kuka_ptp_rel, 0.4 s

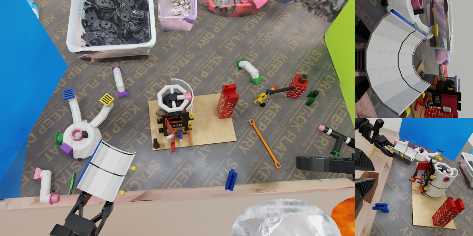R joints -91 -102 72 -111 -142 77 3, 308 -281 289, 23 77 -59, 28 -64 -72, 12. L joints -123 159 -172 -128 14 -9 -12, 289 233 21, 90 -34 -26, -36 -93 -2, 53. Camera 146 3 873, 42 0 -91, 0 -100 0

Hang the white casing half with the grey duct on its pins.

R: GRIP(12.3)
L: PTP_REL {A1 -0.09, A2 0.68, A3 0.37, A4 -0.19, A5 0.17, A6 0.54, A7 -0.85}
L: GRIP(0.0)
